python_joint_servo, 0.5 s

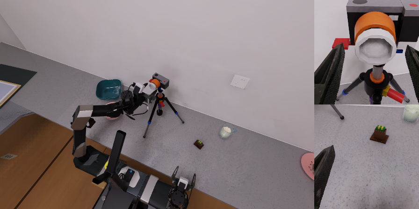R joints -1 1 -2 2 -1 1, 126 -324 186, 99 0 -11, 0 -100 1, 88. L joints -54 106 -98 -15 42 5, 397 12 442, 97 -23 -1, -23 -97 -1, 64. Camera -161 -277 1152, 54 24 -81, 41 -91 0
right.servo_j([-0.011, 0.011, -0.028, 0.032, -0.018, 0.013])
right.gripper.move(0.088)
left.servo_j([-0.942, 1.853, -1.714, -0.256, 0.738, 0.094])
left.gripper.move(0.064)

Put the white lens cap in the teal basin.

left.servo_j([-0.926, 1.873, -1.754, -0.229, 0.724, 0.087])
left.gripper.move(0.060)
